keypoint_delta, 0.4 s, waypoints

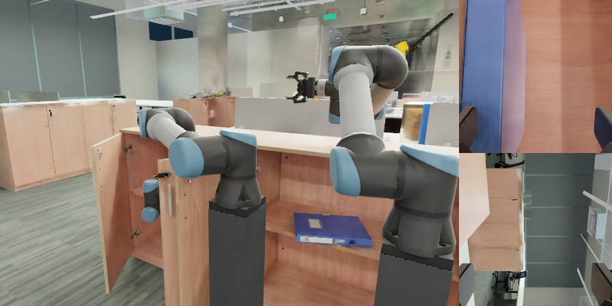R 284 15 1500, -81 0 59, 0 -100 0, 85. L -349 610 1618, 11 1 99, 0 -100 1, 85. Camera 678, 0 22 97, 100 0 0

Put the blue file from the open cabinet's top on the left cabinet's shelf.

R500500500500505500500496500 L507497572501495501500504501
